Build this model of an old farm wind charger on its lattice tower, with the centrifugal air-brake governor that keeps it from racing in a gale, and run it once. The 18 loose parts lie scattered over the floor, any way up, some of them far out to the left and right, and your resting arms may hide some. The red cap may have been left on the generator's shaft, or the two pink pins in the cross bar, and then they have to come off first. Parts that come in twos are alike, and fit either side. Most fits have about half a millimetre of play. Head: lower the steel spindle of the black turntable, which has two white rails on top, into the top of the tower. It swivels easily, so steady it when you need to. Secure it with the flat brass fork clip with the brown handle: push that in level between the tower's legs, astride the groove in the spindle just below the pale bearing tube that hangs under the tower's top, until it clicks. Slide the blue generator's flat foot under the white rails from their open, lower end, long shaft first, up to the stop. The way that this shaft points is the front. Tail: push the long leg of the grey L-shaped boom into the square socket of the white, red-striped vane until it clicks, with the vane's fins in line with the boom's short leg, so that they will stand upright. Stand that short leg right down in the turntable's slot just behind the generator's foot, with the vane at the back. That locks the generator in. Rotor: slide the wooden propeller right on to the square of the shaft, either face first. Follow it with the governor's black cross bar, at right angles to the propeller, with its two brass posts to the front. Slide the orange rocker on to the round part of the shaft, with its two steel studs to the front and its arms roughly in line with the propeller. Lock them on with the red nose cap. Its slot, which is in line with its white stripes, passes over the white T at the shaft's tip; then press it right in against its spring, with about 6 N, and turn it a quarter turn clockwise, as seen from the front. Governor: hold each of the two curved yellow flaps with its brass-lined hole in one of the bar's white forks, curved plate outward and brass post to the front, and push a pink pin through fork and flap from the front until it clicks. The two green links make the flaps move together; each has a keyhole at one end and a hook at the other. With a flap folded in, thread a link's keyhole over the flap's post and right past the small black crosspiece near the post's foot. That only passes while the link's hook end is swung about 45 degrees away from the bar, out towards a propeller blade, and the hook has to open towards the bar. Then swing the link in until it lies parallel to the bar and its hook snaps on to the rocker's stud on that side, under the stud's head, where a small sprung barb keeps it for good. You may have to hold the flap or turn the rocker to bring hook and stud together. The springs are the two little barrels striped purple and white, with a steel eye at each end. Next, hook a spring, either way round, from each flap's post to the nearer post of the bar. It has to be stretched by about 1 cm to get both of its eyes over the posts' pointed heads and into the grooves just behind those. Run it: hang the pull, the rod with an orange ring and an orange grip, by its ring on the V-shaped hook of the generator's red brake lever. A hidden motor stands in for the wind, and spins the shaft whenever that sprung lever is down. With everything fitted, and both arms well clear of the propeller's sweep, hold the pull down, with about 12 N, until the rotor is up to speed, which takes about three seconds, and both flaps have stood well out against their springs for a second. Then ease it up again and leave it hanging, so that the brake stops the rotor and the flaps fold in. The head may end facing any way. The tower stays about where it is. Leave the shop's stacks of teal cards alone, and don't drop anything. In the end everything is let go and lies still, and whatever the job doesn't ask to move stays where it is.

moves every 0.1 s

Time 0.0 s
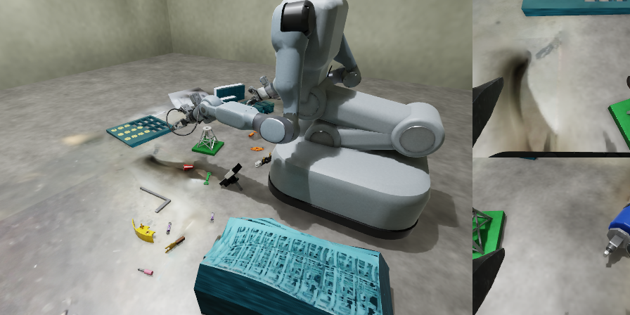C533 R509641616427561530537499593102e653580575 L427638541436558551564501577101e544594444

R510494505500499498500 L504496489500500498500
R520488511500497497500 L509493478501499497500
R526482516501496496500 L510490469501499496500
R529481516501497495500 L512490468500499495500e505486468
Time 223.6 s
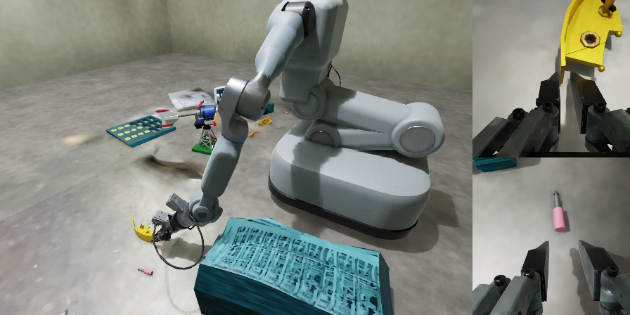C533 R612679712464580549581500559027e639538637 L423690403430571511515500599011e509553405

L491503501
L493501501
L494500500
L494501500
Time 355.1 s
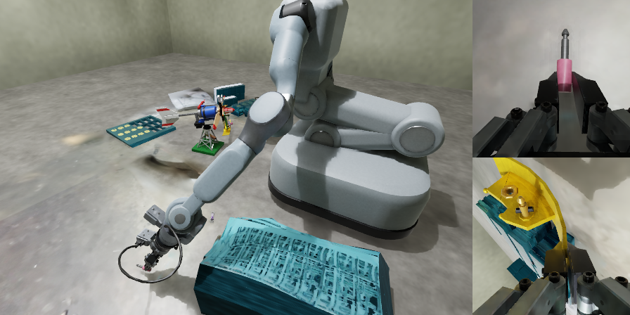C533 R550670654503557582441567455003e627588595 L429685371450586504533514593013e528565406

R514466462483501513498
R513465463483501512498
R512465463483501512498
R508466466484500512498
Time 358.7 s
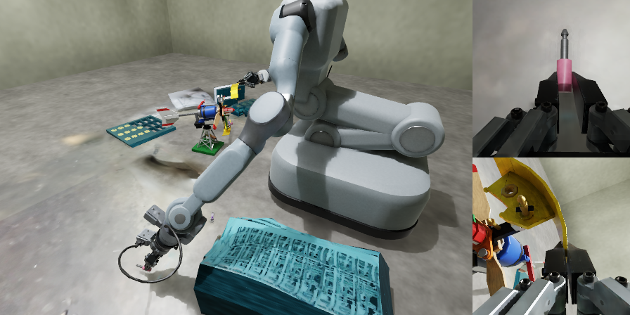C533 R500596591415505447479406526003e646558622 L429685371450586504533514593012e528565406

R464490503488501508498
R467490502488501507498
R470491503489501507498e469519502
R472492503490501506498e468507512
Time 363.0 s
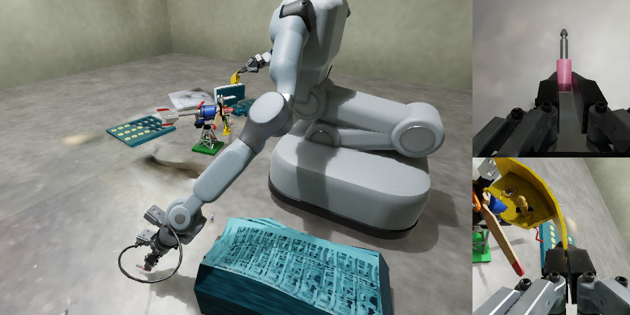C533 R505588618411532469456424548003e644510639 L429685371450586504533514593012e528565406

R511516523498502496498
R513518525495502496498
R516524531494503495498
R510517522497503497498
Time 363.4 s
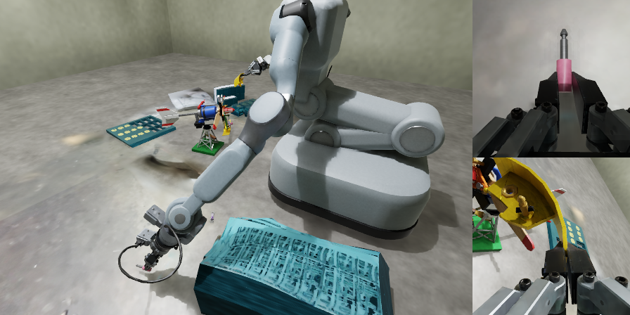C533 R510594627411535469454430555003e644510639 L429685371450586504533514593012e528565406

R510516521497502497498
R513518524495502496498
R516523531495503495498
R511516522497502497498
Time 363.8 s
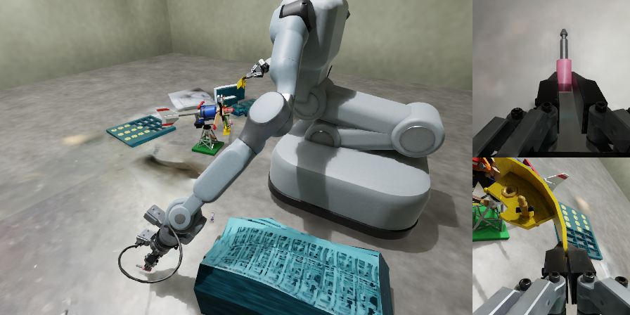C533 R514601636412537469452436560003e644512639 L429685371450586504533514593012e528565406

R510516521497502497498
R513518524495502496498
R516522530494503495498
R511515522497503497498
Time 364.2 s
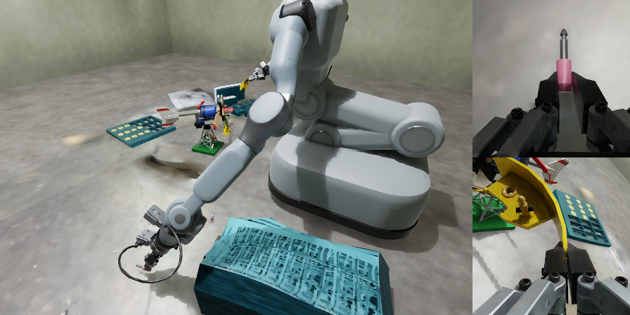C533 R519606643413539469451443566003e643516639 L429685371450586504533514593012e528565406

R510515521497502497498
R511516521495502497498
R511516525497503497498
R510513521498502497498
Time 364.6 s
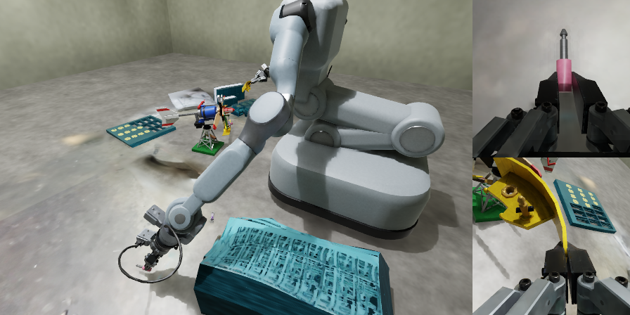C533 R523613651414541470451450571003e642520640 L429685371450586504533514593012e528565406

R507509515498501498498
R505507512498501499498
R504506511
R504505510499501499498
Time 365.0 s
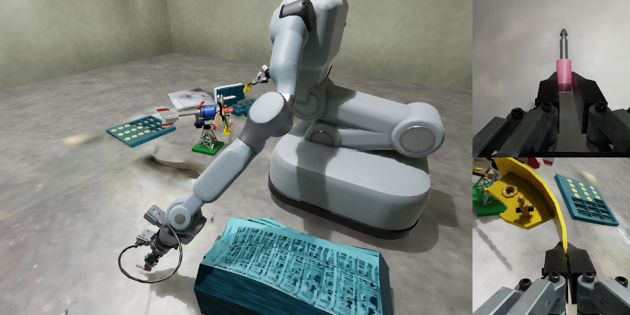C533 R525616656414542469451452573003e642523639 L429685371450586504533514593012e528565406

R504504509
R504504507499500499498
R503504506
R503504508499501499498
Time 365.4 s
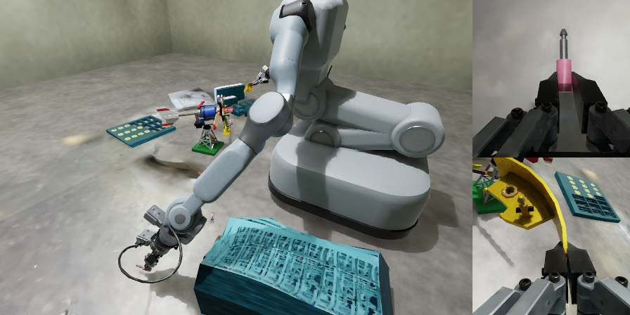C533 R527617658415542469451454574003e642526639 L429685371450586504533514593012e528565406

R503503507
R502502504
hold
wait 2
L501492507501500498490
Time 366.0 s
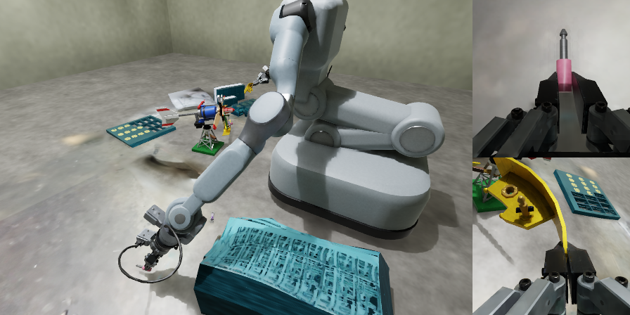C533 R527618659415542469451455575003e642527639 L430684371451587505533513594012e528564405

L502484513503500496490
L502482524506502494490
L504486533508503492490
L504489536508503491490
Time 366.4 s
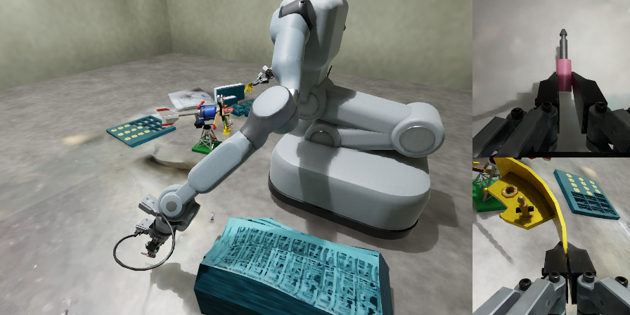C533 R527618659415542469451455575003e642527638 L431679381460591513535502594012e530560401

L504489536508502491490
L505489537508502491490
Re503506497 L506490537508503490490
Re503507497 L505490536508503490490
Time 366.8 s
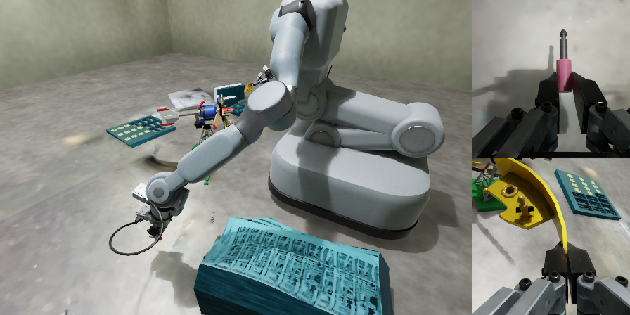C533 R527618659415542469451455574003e642528638 L434674395474593525536486592012e527557400

L503489536508502491490
L504490536508502491490
R493497496501501502498 L504490537509502491490
R486495491501502505498 L503489537509502490490e479491502
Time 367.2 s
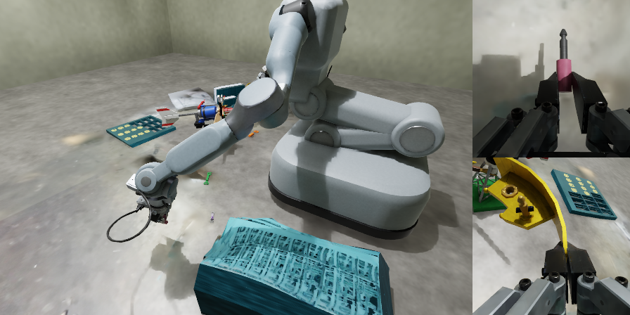C533 R525617659413541471453453575003e643529638 L436670410488592537536469588012e521555401

R484495484501501505498 L504490534508502490490e478491503
R479494478502501507498 L506491531507502490490
R474491475502502509498 L506492533508502491490
R472491472502503509498e506519491 L504490532507502491490
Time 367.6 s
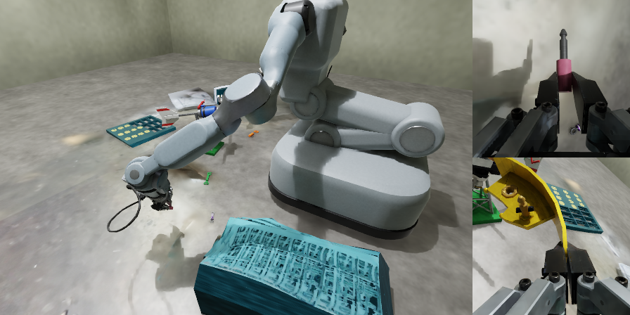C533 R516615652409533476461446574003e643531637 L439666424502588548533454583012e513553403

R481494480501502506498e506517491 L501493521504501494490
R482490481500501508498 L504494519504502494490
R478487481501502510498 L508493528507501491490
R475485474500502511498 L507491531507502490490
